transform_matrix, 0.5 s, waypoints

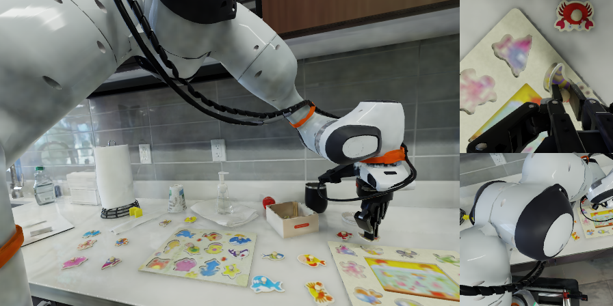R 574 -415 60, 20 0 -98, 83 -53 16, 12. Camera -8 -313 352, 88 46 -11, 46 -89 -7
matrix: 0.518 0.833 0.196 0.574 0.849 -0.529 0.004 -0.415 0.107 0.164 -0.981 0.060; gripper: 0.012

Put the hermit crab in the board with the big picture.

matrix: 0.622 0.754 0.211 0.575 0.775 -0.631 -0.030 -0.419 0.111 0.183 -0.977 0.037; gripper: 0.000
